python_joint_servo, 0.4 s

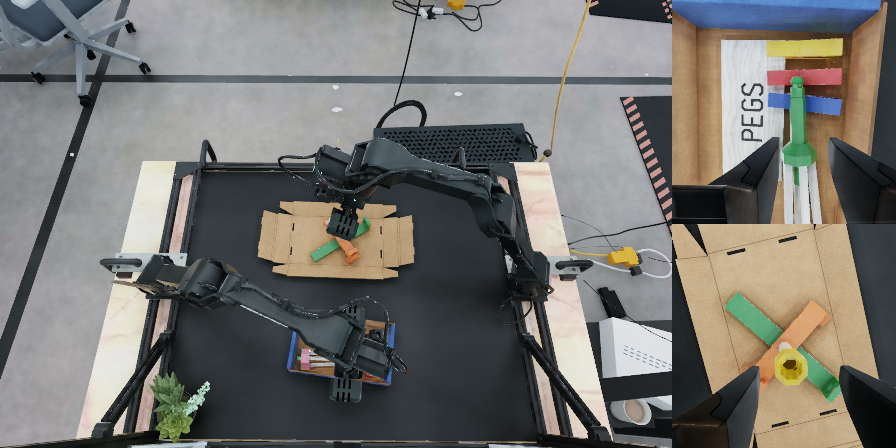R joints -15 128 132 -79 0 0, 131 6 185, 7 26 -96, 96 -27 0, 42. L joints -22 137 125 -67 -4 -17, -186 -18 84, -2 -21 -98, -100 9 0, 26. Camera -294 19 1025, 42 0 -91, 1 -100 0
right.servo_j([-0.267, 2.231, 2.311, -1.385, -0.004, -0.003])
right.gripper.move(0.042)
left.servo_j([-0.386, 2.388, 2.188, -1.167, -0.067, -0.298])
left.gripper.move(0.026)

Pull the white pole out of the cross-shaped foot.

right.gripper.move(0.044)
left.servo_j([-0.348, 2.218, 1.879, -0.959, -0.078, -0.245])
